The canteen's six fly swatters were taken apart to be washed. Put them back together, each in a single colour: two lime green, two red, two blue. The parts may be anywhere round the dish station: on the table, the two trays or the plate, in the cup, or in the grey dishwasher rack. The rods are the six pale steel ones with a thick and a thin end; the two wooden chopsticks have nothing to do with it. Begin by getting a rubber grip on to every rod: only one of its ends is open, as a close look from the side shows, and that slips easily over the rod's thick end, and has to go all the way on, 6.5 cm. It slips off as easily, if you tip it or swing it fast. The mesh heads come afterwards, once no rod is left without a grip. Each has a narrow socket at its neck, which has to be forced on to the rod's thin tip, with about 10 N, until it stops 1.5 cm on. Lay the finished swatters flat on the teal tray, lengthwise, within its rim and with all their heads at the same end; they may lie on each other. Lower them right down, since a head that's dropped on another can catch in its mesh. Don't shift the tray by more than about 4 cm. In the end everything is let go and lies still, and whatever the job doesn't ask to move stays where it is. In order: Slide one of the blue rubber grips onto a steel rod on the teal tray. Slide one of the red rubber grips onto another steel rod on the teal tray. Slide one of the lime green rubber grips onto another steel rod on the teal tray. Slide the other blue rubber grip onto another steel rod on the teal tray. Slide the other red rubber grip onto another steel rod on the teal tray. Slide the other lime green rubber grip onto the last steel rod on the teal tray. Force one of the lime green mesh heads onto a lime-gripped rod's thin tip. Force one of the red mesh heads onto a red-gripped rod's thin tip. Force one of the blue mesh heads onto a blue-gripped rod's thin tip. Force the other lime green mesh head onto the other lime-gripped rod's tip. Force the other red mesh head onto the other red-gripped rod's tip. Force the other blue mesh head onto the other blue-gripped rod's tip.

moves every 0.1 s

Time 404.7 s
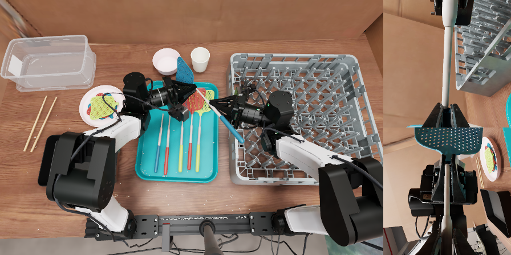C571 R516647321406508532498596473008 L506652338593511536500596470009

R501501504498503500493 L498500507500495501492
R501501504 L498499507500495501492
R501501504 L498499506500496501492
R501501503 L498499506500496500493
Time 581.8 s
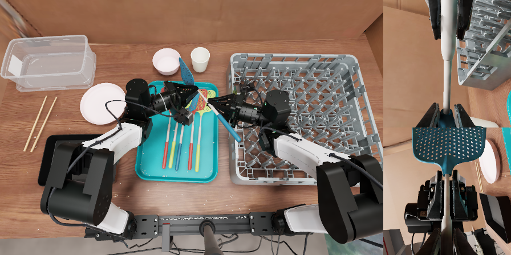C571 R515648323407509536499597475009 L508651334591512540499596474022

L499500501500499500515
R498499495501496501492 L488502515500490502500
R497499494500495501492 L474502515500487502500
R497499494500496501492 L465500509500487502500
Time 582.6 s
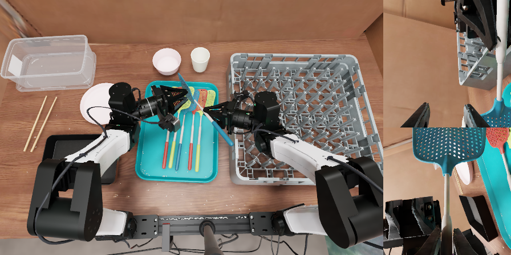C571 R511658320410527533515593466009 L497647328591511540500596473030

R483481509521503485492 L461506497489484498500
R484484511521504484492 L460507498486482497500
R482491510518504481492 L455508498483479496500
R485489509515503486492 L463508500486481497500
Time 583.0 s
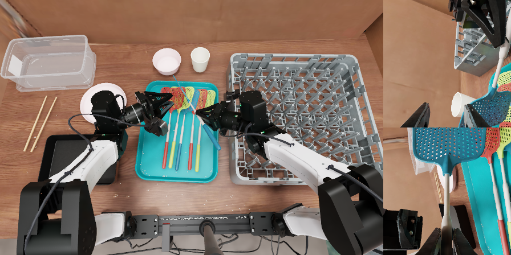C571 R505661319416540537533591476009 L486647325587513548507593463030

R485486511517504485492 L461506500486481496500
R483489511516505483492 L456510499482479496500
R484487509514503487492 L461510500485481497500
R484487511515504486492 L461507499487481497500
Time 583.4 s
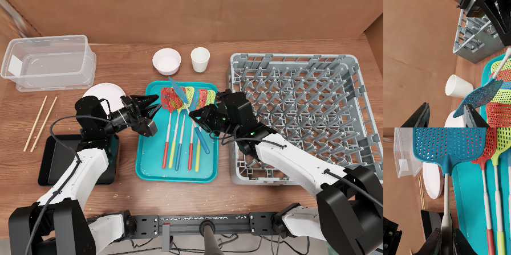C571 R501663319424550541548586483009 L477646324581516556516587453030

R484493511514505482492 L456510497483479496500
R485492509512504486492 L462511498486481497500
R484495511513504485492 L461508498487481497500
R484502511511505481492 L456512495483480496500
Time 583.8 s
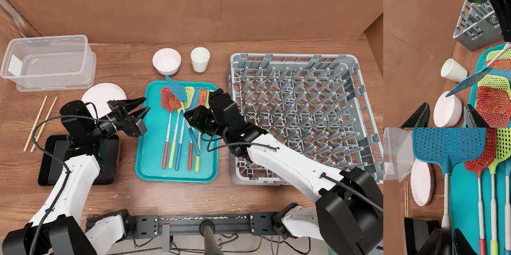C571 R496664319434559547561578489009 L467647321574521563527578443030

R486501509509504485492 L462511497487482497500
R485499510511505484492 L461506498489482498500
R484500510512506482492 L456506496485480497500
R484498509510504486492 L462504499489483499500
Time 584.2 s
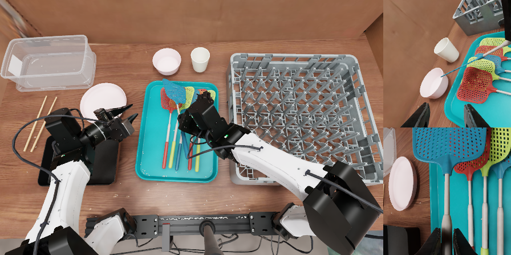C571 R491668318446567551575566492009 L457649318567527569539566435030

R485500509511505484492 L459498501491482501500
R484501510511506482492 L454500498488481500500
R485498508510505486492 L460500500491483501500
R484498508511505485492 L458500499491483502500
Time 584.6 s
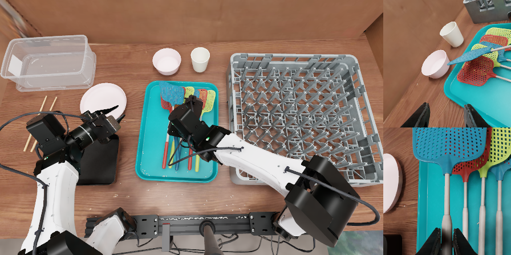C571 R487672318460572556585552494009 L448648316561533573550555433030

R484499509511506482492 L454502496487482501500
R485497508510504486492 L460502498491484503500
R484498507511505485492 L472503502496489506500
R484499508512506482492 L482509502496492506500
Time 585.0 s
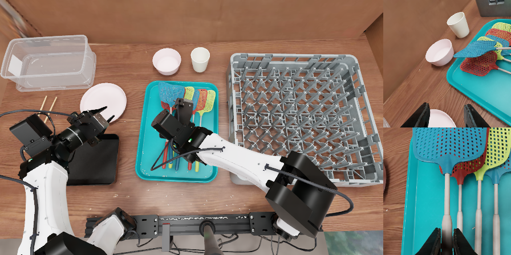C571 R483675318475575561593536494009 L441646315556535575557549434030

R477502507513506479492 L483510502496492506500
R477503505513506478492 L483509502496492506500
R478502507514506478492 L483509502496492505500
R478501508515507479492 L486508502496493505500
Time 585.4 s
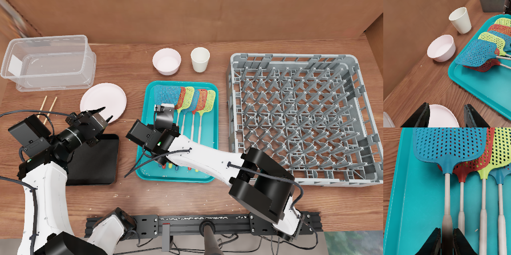C571 R476681317496575566599509495009 L439647315553537576558549436030

R482504508515506485492 L489507502497495504500
R486509507513505491492 L493505502498497503500
R493513506510504495492 L496504501
R496514506508504498492 L498502500
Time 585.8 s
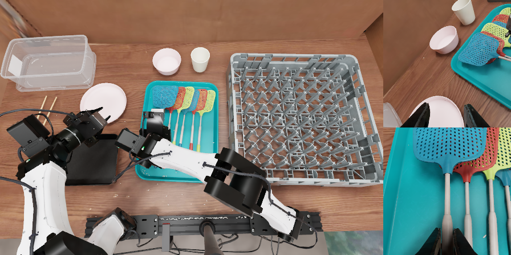C571 R473687318507570571600497494009 L437649316549541577559550437030

R495516504506503500492 L500501500
R496519502505502501492
R499518500504501500492
R504518497503500498492
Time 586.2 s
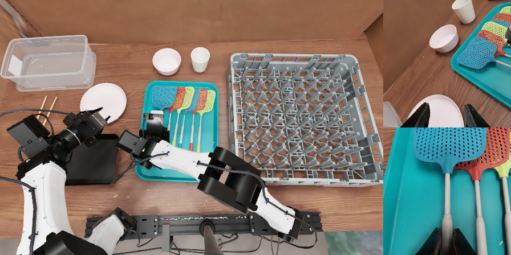C571 R471692320505568573600501493009 L437649315548541577559550437030

R505516496503500497492
R504515497503500497492
R503513498502501496492
R503513497502500496492
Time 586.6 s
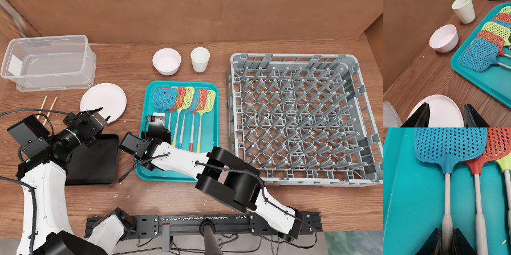C571 R472695319505568573600501493009 L437649316548541577559550437030

R502510498502500496492
R502506498502500497492
R502506498502500497492
R502506498502500497492
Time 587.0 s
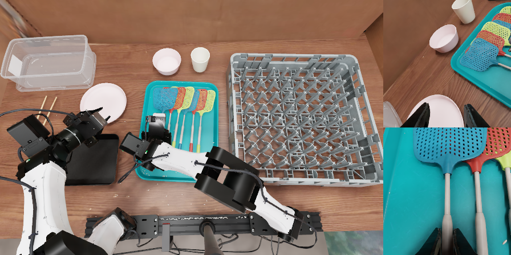C571 R472696320505568574600501493009 L437649316548541577559550437030

R502506497502500497514
R502505497502501497513
R501503498501500498510
hold
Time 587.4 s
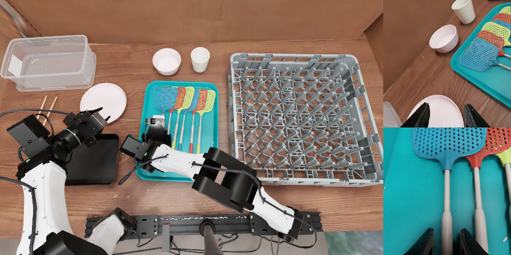C571 R472697319506566574600498493020 L437649315549541577559550436030

hold
hold
R495487504
R490476508
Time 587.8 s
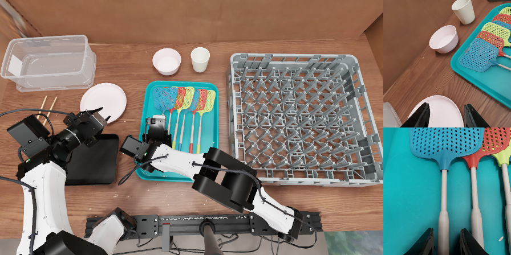C571 R473697319508567574600496493020 L437649315549541577559550436030

R489464508
R489456506502500504500
R507460501501500504500
R518456499502500506500
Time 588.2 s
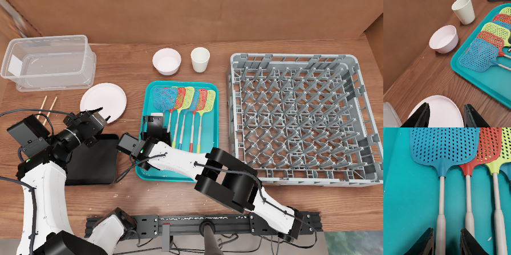C571 R475692318511568573599492493020 L437649315549541577559550436030

R524454497503500507500
R528457497503500507500
R533464496502501506500
R539469496501501504500
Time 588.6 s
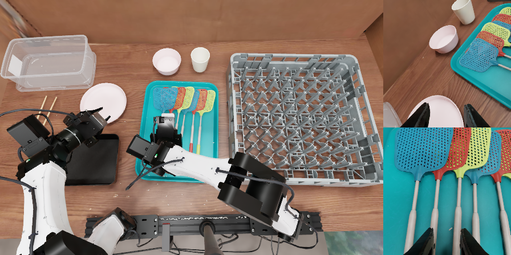C571 R485684314509566574600494494020 L437649315549541577559550436030

R526474501501501504500
R525473500501500505500
R530474498501500505500
R538472495500500505500
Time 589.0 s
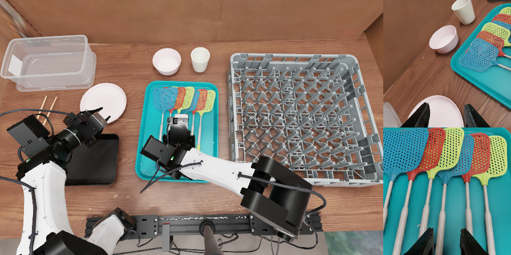C571 R496680312510566574600493493020 L437649315549541577559550436030

R525474499501500506500
R524475498500500505500
R529478496500499504500
R537477494500500504500
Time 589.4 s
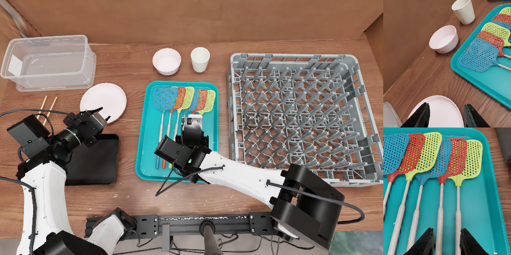C571 R506676310510566574600494493020 L437649315549541577559550436030

R525478498500500505500
R524479497500499505500
R529481495500499505500
R535480493500499504500
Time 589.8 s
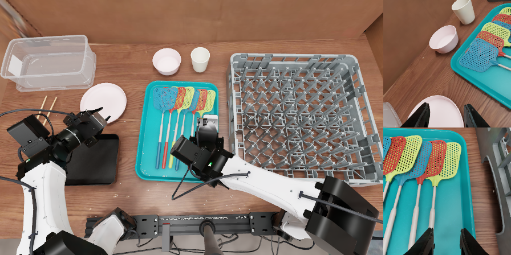C571 R516671308509566575600495492020 L437649315549541577559550436030

R524480497500499505500
R519483497500499504500
R519488496499499503500
R520489495499499503500
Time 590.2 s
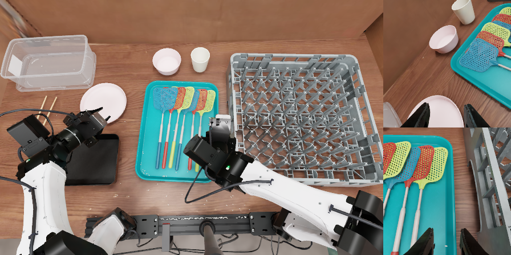C571 R523668306508566575600496492020 L437649315549541577559550436030

R517488496500499504500
R513490497499499503500
R511491497499499503500
R510492498499499503500
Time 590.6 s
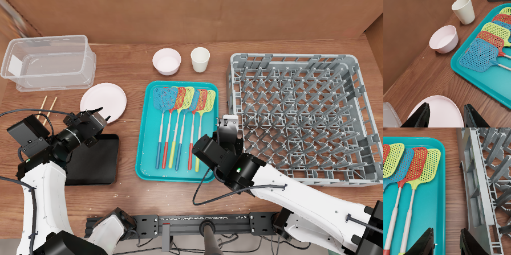C571 R528666305508565575600496492020 L437649315549541577559550436030

R510492498499499503500
R510492498499499503500
R509492497499499503500
R506493498500499503500
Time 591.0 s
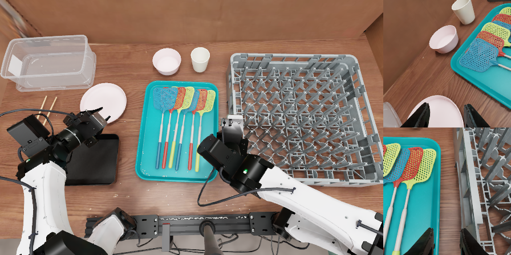C571 R530665305508566575600496493020 L437649315549541577559550436030

R504494499500500503500
R503495499500500503500
R502495500500500503500
R502495500500500503500
R502494500500500503500
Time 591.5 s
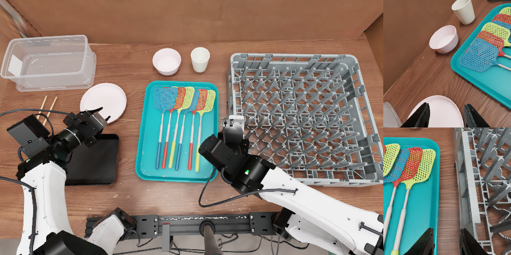C571 R531665305507566575600497493020 L437649315549541577559550436030

R501495500500500503500
R501498500
hold
hold
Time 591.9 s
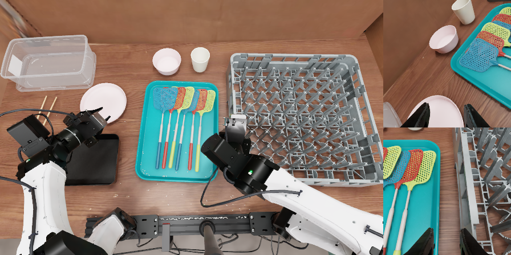C571 R531664305506566575600499493020 L437649315549541577559550436030

hold
hold
hold
hold
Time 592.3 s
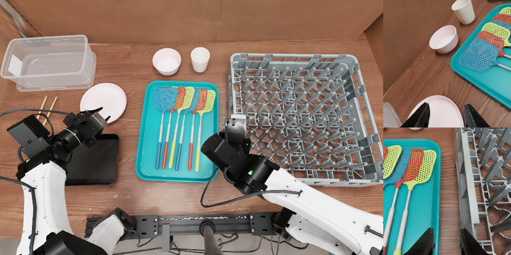C571 R531664305506566575600499493020 L437649315549541577559550436030

hold
hold
hold
hold
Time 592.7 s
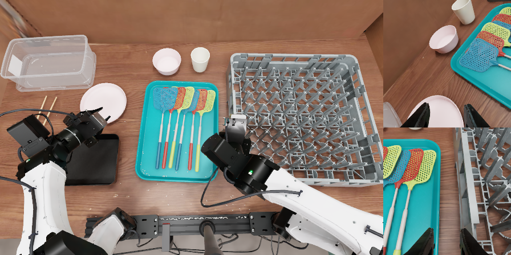C571 R531664305506566575600499493020 L437649315549541577559550436030

hold
hold
hold
hold
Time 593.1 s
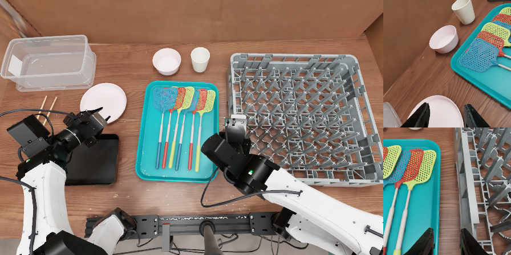C571 R531664305506566575600499493020 L437649315549541577559550436030

done
